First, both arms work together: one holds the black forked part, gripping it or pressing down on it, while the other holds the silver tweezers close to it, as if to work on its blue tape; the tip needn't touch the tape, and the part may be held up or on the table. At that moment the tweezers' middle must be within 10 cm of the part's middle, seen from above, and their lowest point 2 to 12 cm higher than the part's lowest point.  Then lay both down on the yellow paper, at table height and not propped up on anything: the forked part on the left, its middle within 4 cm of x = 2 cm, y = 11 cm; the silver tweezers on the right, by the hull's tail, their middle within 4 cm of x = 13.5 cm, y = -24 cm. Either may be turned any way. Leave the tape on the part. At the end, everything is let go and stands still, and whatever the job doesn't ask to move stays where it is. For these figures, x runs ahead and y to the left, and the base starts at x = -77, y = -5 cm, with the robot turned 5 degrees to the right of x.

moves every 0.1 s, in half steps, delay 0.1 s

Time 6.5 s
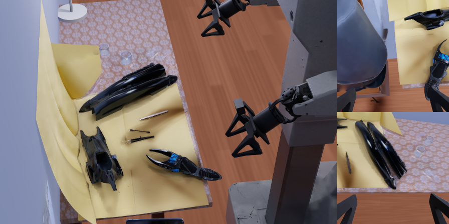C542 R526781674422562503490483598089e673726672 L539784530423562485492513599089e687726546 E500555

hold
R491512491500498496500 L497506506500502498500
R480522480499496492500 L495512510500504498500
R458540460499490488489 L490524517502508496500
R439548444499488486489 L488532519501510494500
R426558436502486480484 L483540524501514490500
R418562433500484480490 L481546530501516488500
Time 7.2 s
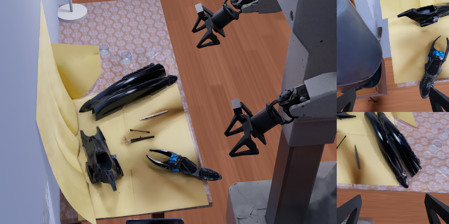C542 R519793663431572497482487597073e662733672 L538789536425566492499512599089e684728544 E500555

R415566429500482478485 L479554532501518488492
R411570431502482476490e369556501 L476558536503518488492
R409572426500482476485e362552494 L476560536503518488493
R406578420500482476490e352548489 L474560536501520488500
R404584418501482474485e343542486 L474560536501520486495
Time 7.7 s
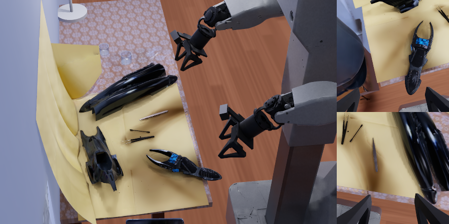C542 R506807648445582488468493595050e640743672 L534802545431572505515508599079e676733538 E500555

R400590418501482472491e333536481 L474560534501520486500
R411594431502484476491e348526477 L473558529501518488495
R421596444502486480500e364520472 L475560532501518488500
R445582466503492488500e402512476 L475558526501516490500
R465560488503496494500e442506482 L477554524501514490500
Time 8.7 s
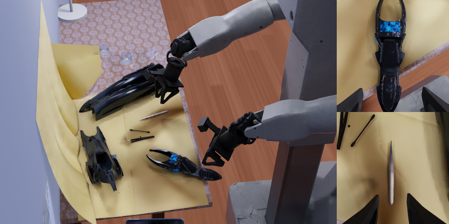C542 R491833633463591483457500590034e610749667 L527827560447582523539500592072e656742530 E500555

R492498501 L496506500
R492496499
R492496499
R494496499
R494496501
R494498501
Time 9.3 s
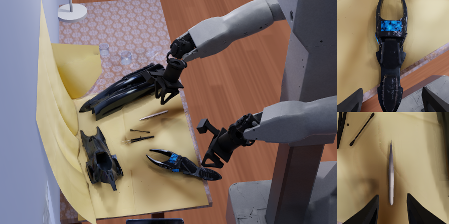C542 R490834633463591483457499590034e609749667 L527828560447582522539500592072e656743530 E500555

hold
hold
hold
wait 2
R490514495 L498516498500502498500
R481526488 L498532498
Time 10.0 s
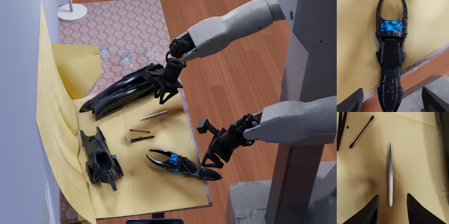C542 R489834633462591483456499590034e607749665 L527829560447582523540500592072e655743530 E500555

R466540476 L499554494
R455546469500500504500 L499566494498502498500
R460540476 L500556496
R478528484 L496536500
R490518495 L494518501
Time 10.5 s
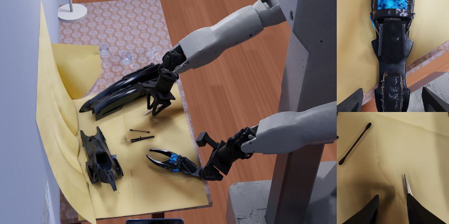C542 R482843628461590482456499590034e599749660 L527841558449583523541500591072e650744530 E500555

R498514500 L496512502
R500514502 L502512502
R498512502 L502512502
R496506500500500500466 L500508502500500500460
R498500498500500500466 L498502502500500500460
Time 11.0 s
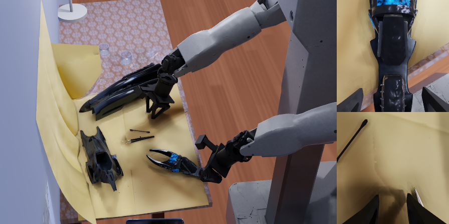C542 R482847629461591483456498590020e597749659 L527844558449583523541500591057e649745531 E500555

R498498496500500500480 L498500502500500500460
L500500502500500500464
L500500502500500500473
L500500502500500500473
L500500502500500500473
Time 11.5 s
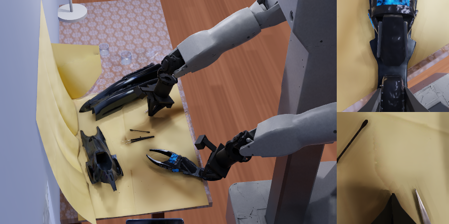C542 R482847628461591483456498590000e597749659 L527844558449583523541500591028e648745531 E500555

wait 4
R500484504500500500514
R503470506500500500508
R508440517500496500518
R519428530500494498512
R533436570500476500519
R543452595502460500512
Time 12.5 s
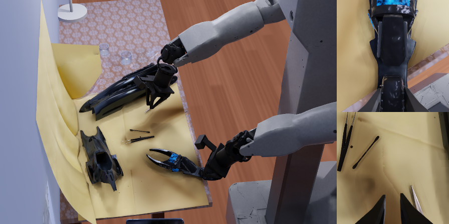C542 R482832629461590479451500587023e601748668 L527844559449583523541500591028e648745531 E500555

R547480607504454498510e512464658
R547492609504452498505e505458649
R534508582504466498500e498468602
R522522557504480498500e496480558
R509520529502494500500
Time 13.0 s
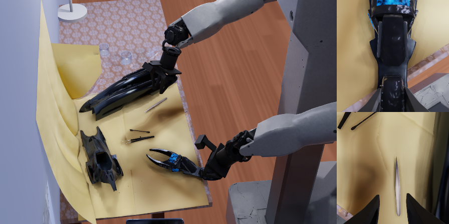C542 R489831647469591472430498571033e602744688 L527844559449583523541500591028e648745531 E500555

R506510503
R505502488
R505502494
R504502498
R504502498
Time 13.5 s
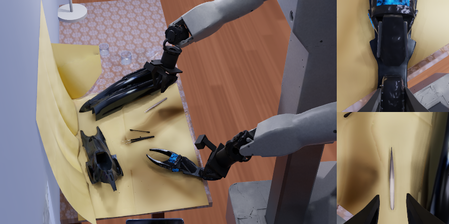C542 R489832647468590471430498571033e601743689 L527844559449583523541500591028e648745531 E500555

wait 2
R497516494
R491530487502498498500
R482550476
R465554468
R464542474
R478528484
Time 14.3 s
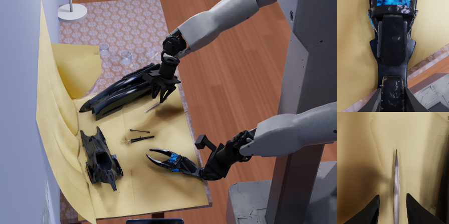C542 R487844643470591471429499571033e596745684 L527844559449583523541500591028e648745531 E500555

R487514493
R494514501
R493510505
R491508505
R492502503500498500467
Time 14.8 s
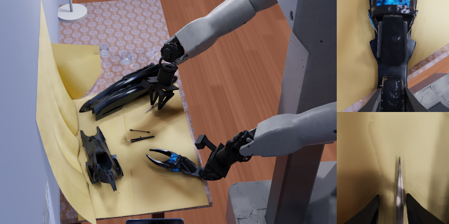C542 R486847641470591471429500570033e593745680 L527844559449583523541500591028e648745531 E500555

R493502505502500500467
R493502507504500500481
R495502508502500500492
R495502510502500502492
R495502508502502500492
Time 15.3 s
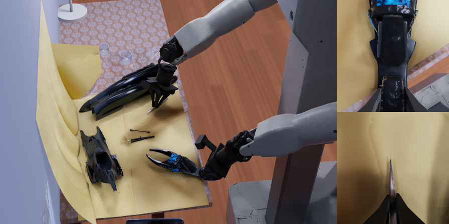C542 R486847641471591470428500570008e593745680 L527844559449583523541500591028e648745531 E500555

R495502506
R497502506
R497502506
R500502504
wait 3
R500482498 L500496500
R503464494 L500492500
R507426475 L500486500
R513404467 L498480502
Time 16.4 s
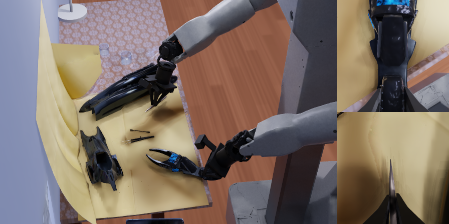C542 R485841639470591472429498571008e594745681 L526843559449583523541500591028e648745531 E500555

R523404436498496500492 L489478507
R532418407498494500492 L487484511502502500490
R540452379496492500492 L476488516
R547480354494490499492 L472490521500504500490
R549496352494492497492 L464488518
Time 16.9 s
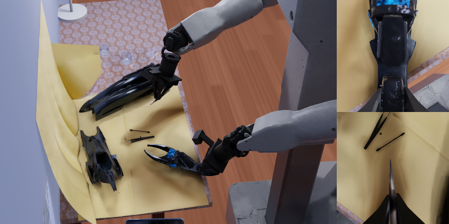C542 R489825623469591473427496568008e600746681 L524840561449583524542500591028e647745531 E500555

R545496356494492497492 L466488519
R538492367496494500492 L474492515502502502490
R532490379496494500492e514512425 L480494516
R526490404496496500492 L487498511
R522492426494498497492 L487498509
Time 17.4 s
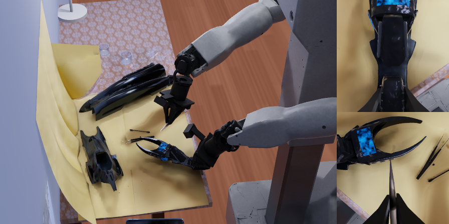C542 R498825591470591470423496564008e603749665 L517837565448582525543500590028e642747532 E500555

R514496461 L493498507
R509500489 L496498504
L500500502
hold
R504498498
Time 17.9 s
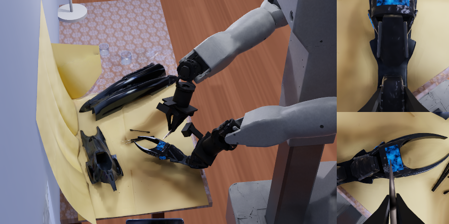C542 R500825586471591469423497564008e603750659 L516837565448582525543500590028e641747533 E500555

R502498498
hold
hold
R502498498
hold
hold
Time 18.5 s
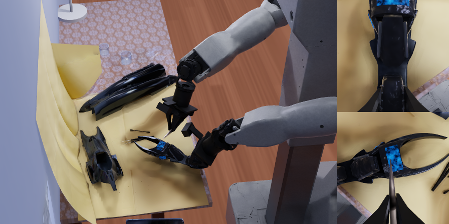C542 R500824586471591469423498564008e603750659 L516837565448582525543500590028e641747533 E500555

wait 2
R487504509500506500492 L501500494500498500490
R472506517500514500492 L501500486500494500490
R444508533500530500492 L504502478500490500490
R426508537498542500492 L505502468500484500490
R414508534496548500492 L510504461500480498490
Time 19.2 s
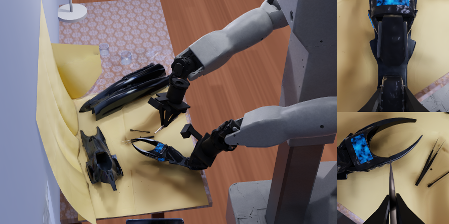C542 R490827596466591476437496577008e601749653 L515837561447582521538501592028e642747535 E500555

R406510535496552500492 L512502459502476498490
R393506539498554502492 L505502452502472500490
R390502535496554502492 L499502446502470500490
R390502531494552501492 L491504447502470498490
R388502531496552502492 L485506446500472498490
